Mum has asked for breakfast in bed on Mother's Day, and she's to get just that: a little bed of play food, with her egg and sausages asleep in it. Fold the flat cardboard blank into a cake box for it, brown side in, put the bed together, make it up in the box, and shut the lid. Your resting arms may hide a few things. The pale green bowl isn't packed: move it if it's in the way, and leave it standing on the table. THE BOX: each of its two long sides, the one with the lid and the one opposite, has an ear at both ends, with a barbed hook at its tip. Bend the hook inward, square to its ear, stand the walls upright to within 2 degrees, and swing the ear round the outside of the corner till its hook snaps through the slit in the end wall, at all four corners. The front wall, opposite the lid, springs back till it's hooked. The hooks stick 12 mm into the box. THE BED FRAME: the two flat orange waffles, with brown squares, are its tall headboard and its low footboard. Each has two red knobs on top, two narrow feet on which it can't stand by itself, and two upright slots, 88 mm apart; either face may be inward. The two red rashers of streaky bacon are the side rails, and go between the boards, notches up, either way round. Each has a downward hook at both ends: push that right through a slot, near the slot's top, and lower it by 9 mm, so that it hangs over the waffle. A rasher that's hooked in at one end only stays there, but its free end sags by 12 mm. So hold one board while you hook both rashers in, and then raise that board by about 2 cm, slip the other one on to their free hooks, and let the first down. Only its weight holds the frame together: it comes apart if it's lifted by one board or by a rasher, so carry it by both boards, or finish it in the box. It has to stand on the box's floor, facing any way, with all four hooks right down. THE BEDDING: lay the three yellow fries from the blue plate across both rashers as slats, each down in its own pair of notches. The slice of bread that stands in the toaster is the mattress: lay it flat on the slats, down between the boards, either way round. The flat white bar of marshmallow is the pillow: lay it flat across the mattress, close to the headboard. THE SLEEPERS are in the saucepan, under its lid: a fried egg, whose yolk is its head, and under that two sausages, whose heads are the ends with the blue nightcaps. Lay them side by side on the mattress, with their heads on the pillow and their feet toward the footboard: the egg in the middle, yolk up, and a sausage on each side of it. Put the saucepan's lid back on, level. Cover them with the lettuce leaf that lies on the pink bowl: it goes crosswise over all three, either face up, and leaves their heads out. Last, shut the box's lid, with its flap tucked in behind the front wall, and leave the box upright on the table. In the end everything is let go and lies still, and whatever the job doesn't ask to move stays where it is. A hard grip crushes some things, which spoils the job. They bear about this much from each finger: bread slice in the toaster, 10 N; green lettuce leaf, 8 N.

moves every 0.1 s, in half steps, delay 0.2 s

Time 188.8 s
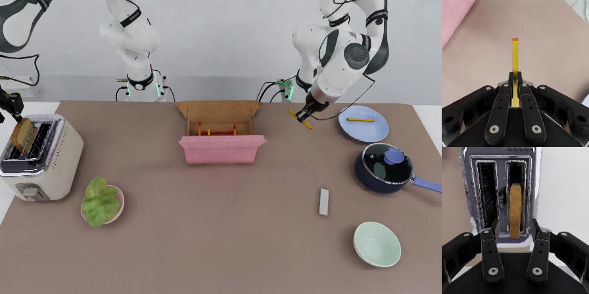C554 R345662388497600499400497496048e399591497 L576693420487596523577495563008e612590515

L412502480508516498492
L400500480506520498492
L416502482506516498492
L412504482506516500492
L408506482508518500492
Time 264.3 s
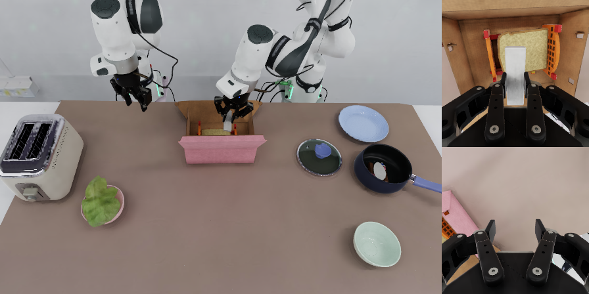C554 R431677417499600500410499544060e412591534 L507690416479598500402479502028e598592501

L404512482502490508490
L428524480502492504490
L452532478502494502490
L468536478502494500490
L474534480
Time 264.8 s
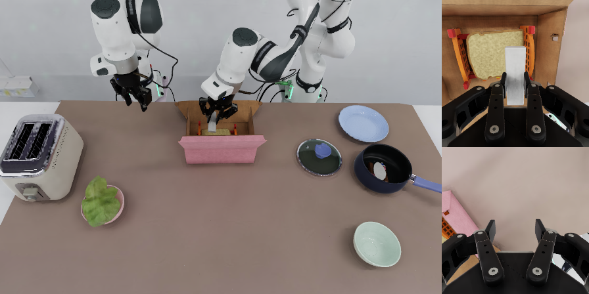C554 R431677417499600500410499544060e412591534 L495693416474597499403474499028e594594496

L476528482
L476524484
L478522486
L478522488
L480524488
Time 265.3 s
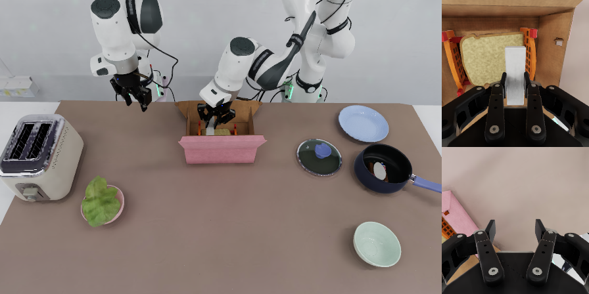C554 R431677417499600500410499544060e412591534 L494698415474597500403474498028e592595492

L482520488
L484516488
L486512488
L486508490
L488506490
